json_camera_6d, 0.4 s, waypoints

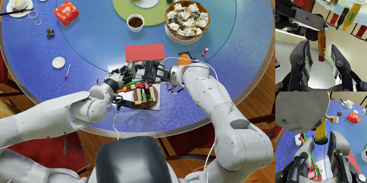R -9 -86 875, -94 -16 30, 19 -98 8, 26. L -33 -88 837, 51 -58 64, -83 -14 53, 37. Camera 1139, -1 -36 -93
{"right": {"position": [-0.009, -0.086, 0.875], "rotation": [-0.277, -0.132, -0.952, 0.188, -0.979, 0.081], "gripper": 0.026}, "left": {"position": [-0.033, -0.088, 0.837], "rotation": [0.219, 0.801, 0.557, -0.834, -0.142, 0.534], "gripper": 0.037}}

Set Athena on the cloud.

{"right": {"position": [-0.009, -0.086, 0.875], "rotation": [-0.278, -0.133, -0.951, 0.189, -0.979, 0.082], "gripper": 0.000}, "left": {"position": [-0.029, -0.093, 0.843], "rotation": [0.219, 0.801, 0.557, -0.833, -0.143, 0.534], "gripper": 0.000}}
